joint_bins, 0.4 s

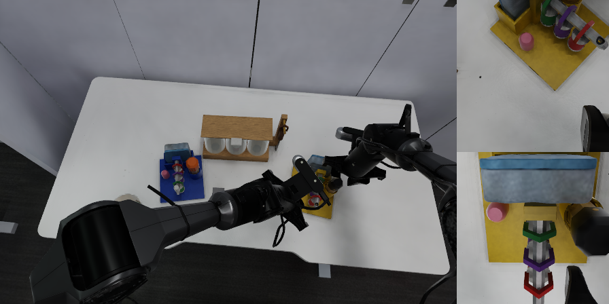R joints 8 118 -72 1 48 17, 365 -254 149, -3 2 -100, -17 -98 -1, 39. L joints -56 119 -78 10 22 -9, 282 -113 198, 29 -42 -86, -82 -57 0, 13. Camera 83 24 858, 42 4 -91, 9 -100 0

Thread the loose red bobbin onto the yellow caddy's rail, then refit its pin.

111 124 128 122 108 111 100 125 158 81 120 146 138 15
